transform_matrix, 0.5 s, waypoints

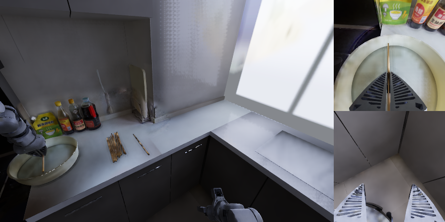R 436 -224 -216, 48 1 -87, 2 -100 0, 118. L 563 688 77, 34 26 -90, 62 -79 1, 5. Base. Camera 45 24 641, 87 -1 -49, 0 -100 1
right matrix: 0.874 0.019 0.485 0.436 0.018 -1.000 0.007 -0.224 0.485 0.003 -0.874 -0.216; gripper: 0.118
left matrix: 0.708 0.618 0.344 0.563 0.560 -0.786 0.261 0.688 0.431 0.008 -0.902 0.077; gripper: 0.005
base: 0.000 0.000 0.000

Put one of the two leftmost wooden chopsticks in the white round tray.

right matrix: 0.874 0.019 0.485 0.435 0.018 -1.000 0.007 -0.224 0.485 0.003 -0.874 -0.216
left matrix: 0.709 0.619 0.338 0.561 0.560 -0.786 0.263 0.690 0.428 0.003 -0.904 0.054; gripper: 0.020
base: 0.000 0.000 -0.001
